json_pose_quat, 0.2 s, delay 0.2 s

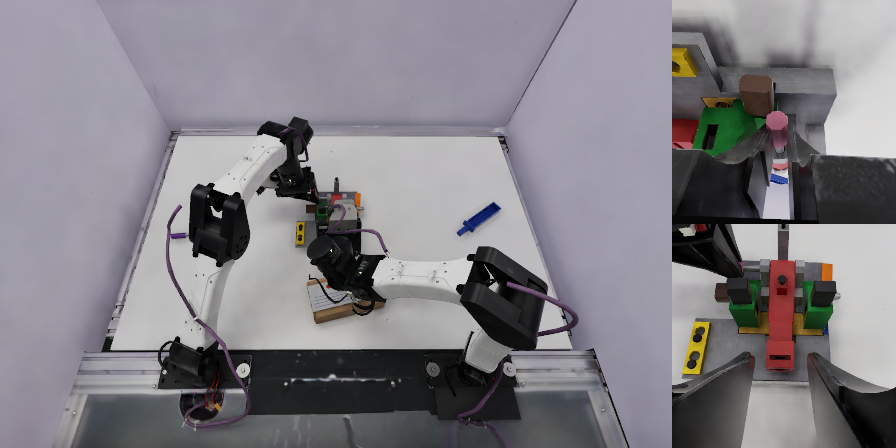R 309 -2 119, 95 1 -32, 1 -100 1, 43. L 439 66 75, 2 -13 -99, 100 2 2, 14. Camera -109 13 853, 51 -1 -86, -1 -100 1
{"right": {"position": [0.309, -0.002, 0.119], "rotation": [0.001, 0.811, 0.009, 0.585], "gripper": 0.043}, "left": {"position": [0.439, 0.066, 0.075], "rotation": [0.054, 0.698, 0.713, -0.040], "gripper": 0.014}}

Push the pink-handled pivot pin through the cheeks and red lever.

{"right": {"rotation": [0.001, 0.811, 0.010, 0.584]}, "left": {"position": [0.439, 0.060, 0.072], "rotation": [0.058, 0.699, 0.711, -0.048], "gripper": 0.000}}
